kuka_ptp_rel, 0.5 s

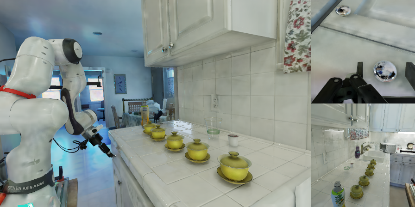R joints 67 25 -7 -136 -65 141 114, 318 347 -125, 54 -30 -79, 1 94 -35, 62. Camera 149 -623 280, 47 88 -9, 88 -47 -5

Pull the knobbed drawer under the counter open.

PTP_REL {A1 -0.16, A2 0.13, A3 0.08, A4 0.06, A5 -0.18, A6 0.04, A7 0.11}
GRIP(62.3)
